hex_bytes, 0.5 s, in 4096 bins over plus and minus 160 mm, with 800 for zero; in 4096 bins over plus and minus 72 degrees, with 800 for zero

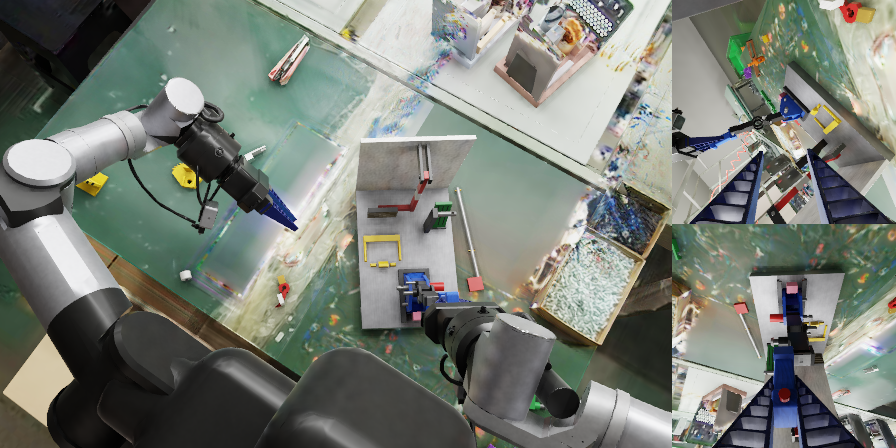R 184 872 120, 0 94 35, -100 1 -3, 20. L -81 936 275, 66 52 -54, -14 79 60, 45. Camera 1130, 0 96 28, 100 0 0

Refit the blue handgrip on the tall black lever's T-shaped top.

80182A809800800800FFF8008008008008008008EC
